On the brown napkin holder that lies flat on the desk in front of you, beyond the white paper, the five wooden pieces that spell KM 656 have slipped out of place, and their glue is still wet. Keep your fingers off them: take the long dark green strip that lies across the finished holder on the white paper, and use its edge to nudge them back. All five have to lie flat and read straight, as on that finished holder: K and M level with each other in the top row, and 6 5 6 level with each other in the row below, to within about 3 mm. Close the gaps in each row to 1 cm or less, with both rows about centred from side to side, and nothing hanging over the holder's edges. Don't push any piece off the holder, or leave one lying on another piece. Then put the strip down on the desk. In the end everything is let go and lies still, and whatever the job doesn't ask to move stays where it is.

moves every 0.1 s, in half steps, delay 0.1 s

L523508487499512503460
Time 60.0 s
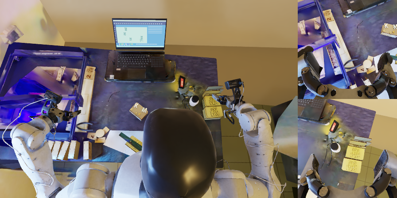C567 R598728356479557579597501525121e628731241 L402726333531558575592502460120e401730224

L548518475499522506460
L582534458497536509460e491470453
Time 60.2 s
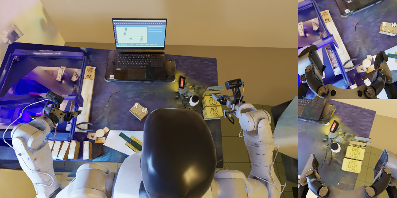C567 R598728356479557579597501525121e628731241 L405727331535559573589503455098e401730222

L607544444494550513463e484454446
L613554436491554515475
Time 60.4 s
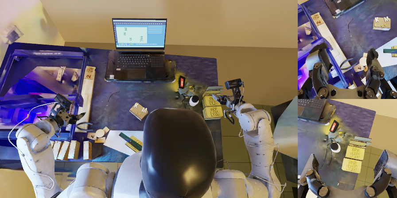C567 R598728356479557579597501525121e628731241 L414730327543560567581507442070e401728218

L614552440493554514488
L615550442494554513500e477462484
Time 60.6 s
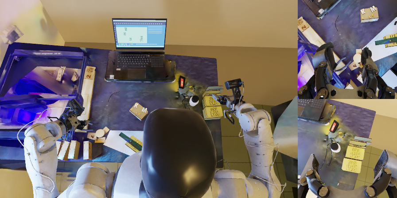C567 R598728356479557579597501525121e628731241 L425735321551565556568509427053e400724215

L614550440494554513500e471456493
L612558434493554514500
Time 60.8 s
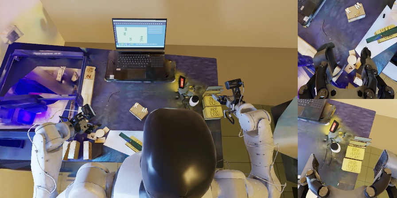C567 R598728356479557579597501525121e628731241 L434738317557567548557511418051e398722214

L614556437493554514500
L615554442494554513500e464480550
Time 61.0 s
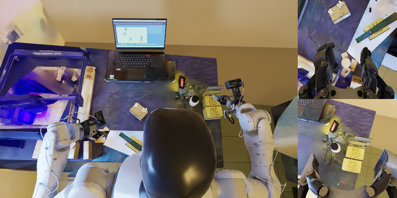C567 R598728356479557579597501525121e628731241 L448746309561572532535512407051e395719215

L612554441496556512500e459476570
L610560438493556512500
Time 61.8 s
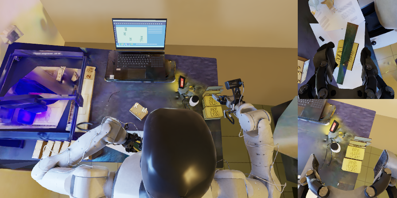C567 R598728356479557579597501525121e628731241 L489774287550584480458504409051e394724256

L539546479497528507500
L516524495501512504500
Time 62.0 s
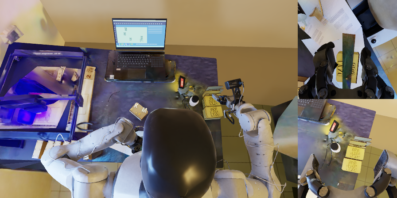C567 R598728356479557579597501525121e628731241 L496780284544585472446501416051e398725266

L504508499
hold
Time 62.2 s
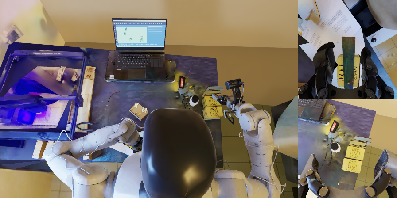C567 R598728356479557579597501525121e628731241 L497782283542586471443500418051e400725270

hold
hold
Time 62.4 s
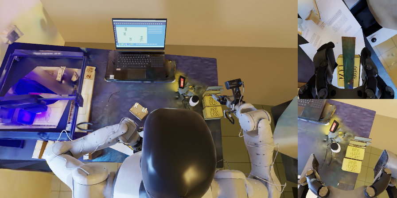C567 R598728356479557579597501525121e628731241 L497782283542586471443500418051e400725270

L500506500
L500514500
L502524496e498492508
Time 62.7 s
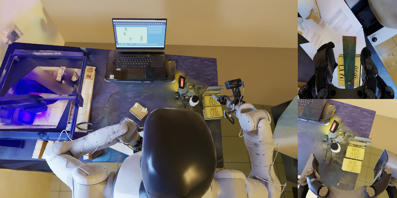C567 R598728356479557579597501525121e628731241 L497783284542586472443501418051e400725270

L501532494e498492511
L496536498
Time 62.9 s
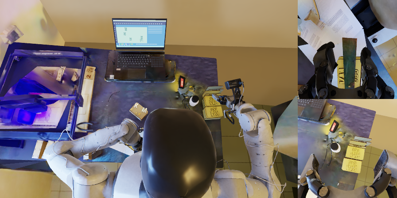C567 R598728356479557579597501525121e628731241 L497785283542586472443501418051e400725270

L496536498
L500526493
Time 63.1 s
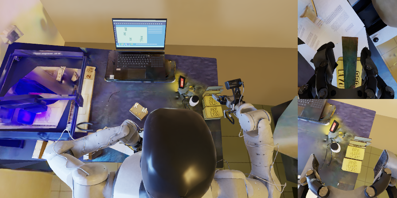C567 R598728356479557579597501525121e628731241 L497789284542586472443501418051e400725270

L500516493e498484518
L501508497e495480522
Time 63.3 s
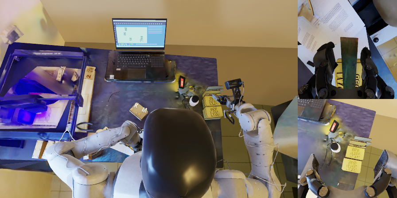C567 R598728356479557579597501525121e628731241 L497791283542586471443501418051e400725270

L493504504
hold
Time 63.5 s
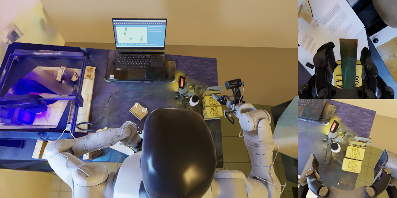C567 R598728356479557579597501525121e628731241 L497792283542586471443501418051e400723272

hold
hold
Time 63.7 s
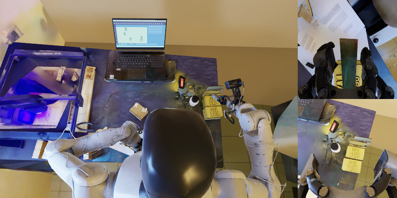C567 R598728356479557579597501525121e628731241 L497792283542586471443501418051e400723272

L497502499500500500460
L497502499500500500460
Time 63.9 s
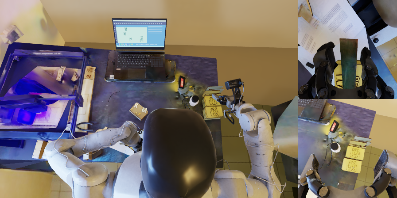C567 R598728356479557579597501525121e628731241 L497792283542586471443501418045e400723272

L499502498500500500461
L499500498500500500465
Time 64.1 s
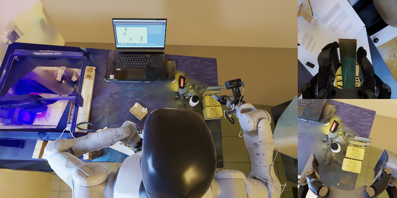C567 R598728356479557579597501525121e628731241 L497792283542586472443501418035e400723272

L499500498500500500465
L499500498500500500465
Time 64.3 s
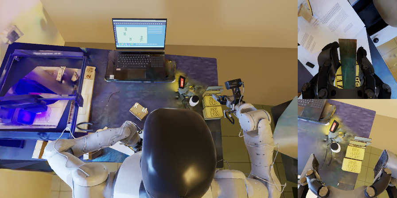C567 R598728356479557579597501525121e628731241 L497792283542586472443501418035e400723272

L497478507
L495456515
L487440556508498509490
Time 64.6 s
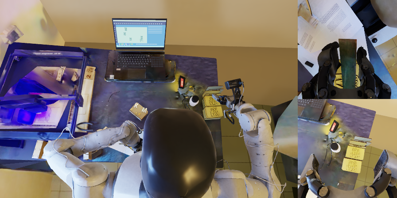C567 R598728356479557579597501525121e628731241 L496789283542586470443499418035e399722273

L475438590515496519490e504438569
L471452612521494525490e512436573
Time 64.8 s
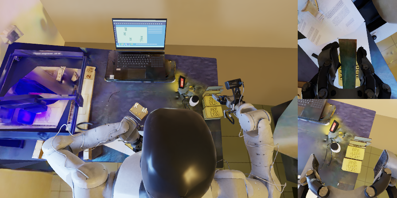C567 R598728356479557579597501525121e628731241 L494784289538588473444498417035e399718277

L466468620522494526490
L468478619521494525490
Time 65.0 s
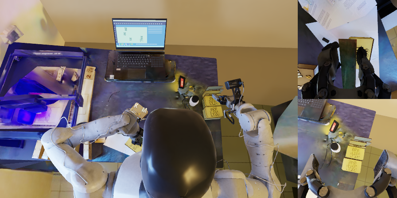C567 R598728356479557579597501525121e628731241 L490780300530593480446499416035e400712284

L468484619519494526490
L467492617516494525490e533456555
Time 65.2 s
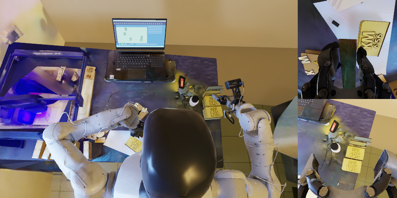C567 R598728356479557579597501525121e628731241 L488778309523596485448500415035e402709288

L467496617518494524490e536454551
L463498620519494526490
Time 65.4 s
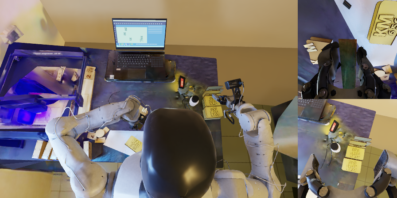C567 R598728356479557579597501525121e628731241 L483778323512599493450500413035e407705295

L464500617518494527490
L466504613516494525490
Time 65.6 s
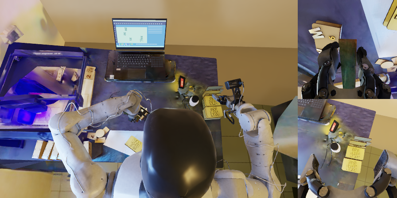C567 R598728356479557579597501525121e628731241 L479778335503600499452501412035e411702299

L468506612518494524490
L477506585512496518490e542472532
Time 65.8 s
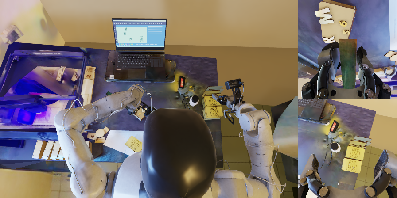C567 R598728356479557579597501525121e628731241 L475779347493600506454502411035e416701302

L486504555508496512490e534466526
L489496531507498507490
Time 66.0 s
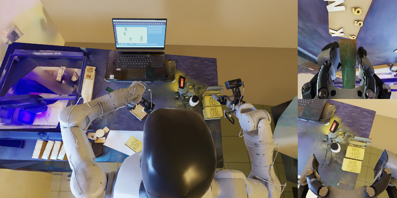C567 R598728356479557579597501525121e628731241 L473780354488599509455502411035e419699305

L498496511
L504496502
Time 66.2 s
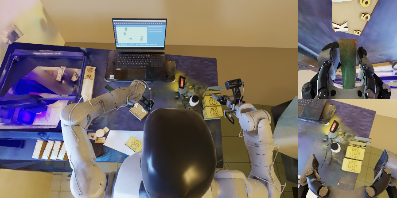C567 R598728356479557579597501525121e628731241 L472780356486598510456503410035e421697306

L504496502
L504496502
L504496502
L503498501
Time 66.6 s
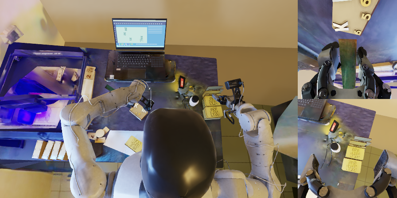C567 R598728356479557579597501525121e628731241 L472780356486598511456503410035e421697306

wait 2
L520504494498496504490
L537510488495490508490
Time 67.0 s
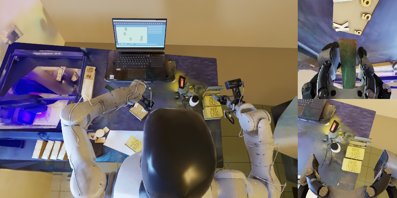C567 R598728356479557579597501525121e628731241 L473780356485598510456503410035e422697307

L556516483500488507490
L562522478503486508490e566488524
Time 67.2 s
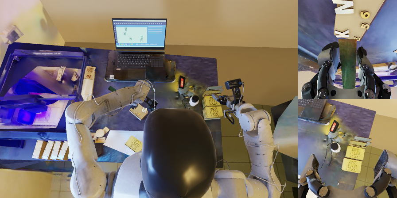C567 R598728356479557579597501525121e628731241 L476780355483598508459501409035e426697308

L570524471502488506490e575486523
L565516479504488509490
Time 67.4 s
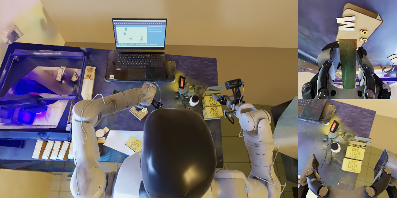C567 R598728356479557579597501525121e628731241 L483783352481598508464500407035e432697311

L543514486502490506490
L527518490501492504490
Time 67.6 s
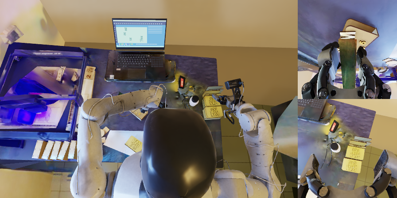C567 R598728356479557579597501525121e628731241 L491784350477597508469501405035e441697312

L504520495499494503490e526482507
L502522496e522472507
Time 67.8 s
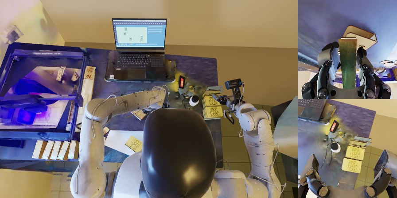C567 R598728356479557579597501525121e628731241 L493785349476597508471501404035e444697312

L486506512
L487502506
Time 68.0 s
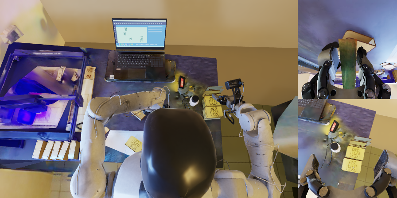C567 R598728356479557579597501525121e628731241 L494788348476597507472500404035e446694313

L489500505501506502490
L489500505500512500490e501472504
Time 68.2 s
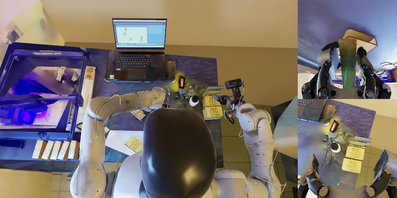C567 R598728356479557579597501525121e628731241 L493788349476597508471501404035e446693313

L490500507500518500490e499466506
L485498510501522502490
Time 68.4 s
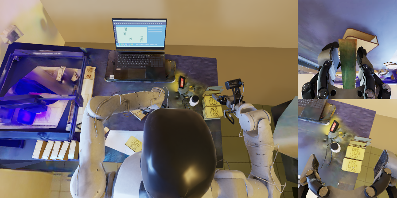C567 R598728356479557579597501525121e628731241 L492788350477597509466501406035e446691314

L490500507500524500490
L488500508500522500490
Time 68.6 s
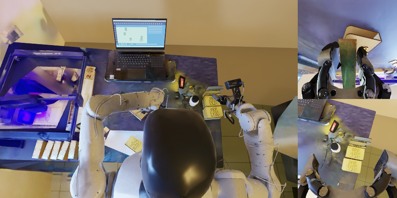C567 R598728356479557579597501525121e628731241 L492788350477597511460501408035e445689314

L491500504498516501490
L492500503498510501490
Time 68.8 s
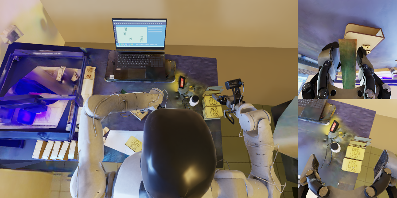C567 R598728356479557579597501525121e628731241 L490788351479597513451501413035e444689314

L497492502500502500490
L499482498500494500490e507474503
